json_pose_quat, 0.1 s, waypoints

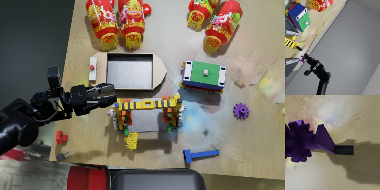R 315 -601 107, 17 -33 -93, -7 94 -34, 12. L 370 115 303, 22 -98 -3, -82 -20 54, 41. Camera 155 20 1162, 24 0 -97, 0 -100 0
{"right": {"position": [0.315, -0.601, 0.107], "rotation": [0.078, -0.048, 0.981, -0.172], "gripper": 0.012}, "left": {"position": [0.370, 0.115, 0.303], "rotation": [0.571, 0.663, -0.273, 0.400], "gripper": 0.041}}

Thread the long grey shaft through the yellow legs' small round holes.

{"right": {"position": [0.315, -0.600, 0.108], "rotation": [0.075, -0.049, 0.981, -0.174], "gripper": 0.000}, "left": {"position": [0.386, 0.092, 0.321], "rotation": [0.643, 0.626, -0.218, 0.383], "gripper": 0.043}}
